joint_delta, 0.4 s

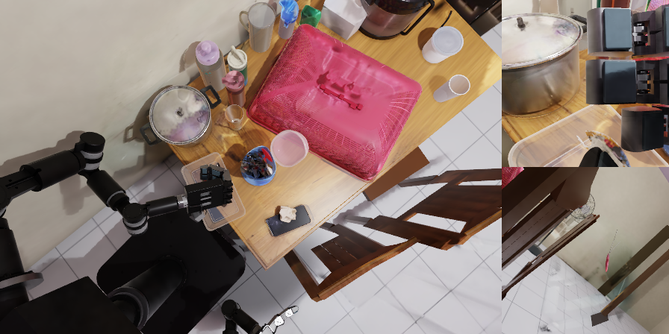R joints 96 -74 -122 -49 87 -127 -9, 342 -470 185, 93 -1 -35, 2 100 1, 114, tips -112 -40 144, -162 -174 130, -136 -195 131, -110 -215 123. L joints -120 -68 -22 104 -155 64 -12, 457 116 158, 19 71 -68, 98 -11 16, 0, tips -110 76 122, -93 89 99, -55 88 99, -34 108 99. Camera 507 -60 1286, 8 8 -99, 69 -72 0

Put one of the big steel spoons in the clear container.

Ri500500500m500500500r500501500 L519495501471529476479500t500500500m500500500r500500500
